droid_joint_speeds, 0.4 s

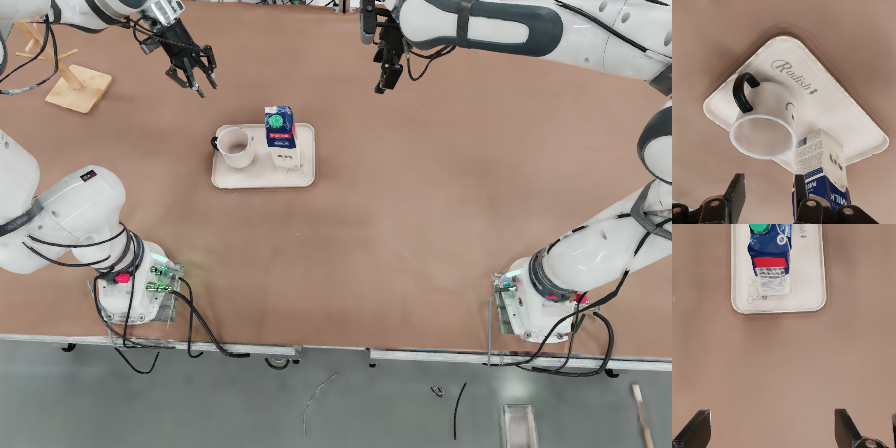R joints 33 -2 10 -117 15 124 -56, 395 -87 337, -2 26 -97, 100 6 0, 85. L joints 47 13 -58 -122 -18 109 -54, 441 355 217, -40 -41 -82, 78 -63 -6, 36. Camera -274 -20 1086, 37 2 -93, 5 -100 0

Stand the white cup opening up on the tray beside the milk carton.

[0.00, 0.00, 0.00, 0.00, 0.00, 0.00, 0.00, 0.00, -0.03, 0.01, 0.03, 0.02, 0.01, -0.02, 0.00, 0.58]
